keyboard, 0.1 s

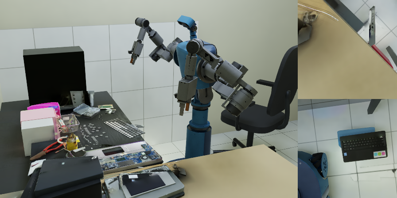R -120 560 2318, -33 93 -17, -24 9 97, 68. L 162 560 1381, -9 99 -4, 43 7 90, 68. Base. Camera 819, 0 34 94, 100 0 0

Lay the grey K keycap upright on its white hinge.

B 5 -2 -0.6
